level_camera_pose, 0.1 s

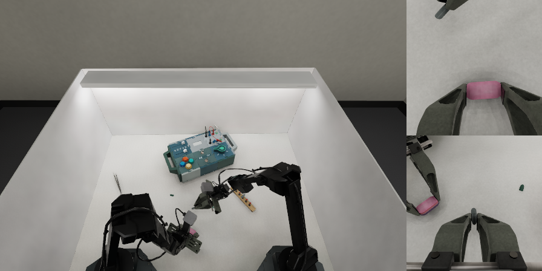R -19 917 391, -76 62 -21, -26 1 97, 5. L -45 946 288, 29 83 48, 86 0 -51, 36. Camera 975, 1 74 67, 100 -1 0
R495729348424562479474501597005 L489737322529583548586500449036

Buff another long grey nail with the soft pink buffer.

R495729348424561479474501597000 L491739322529582550587500450000
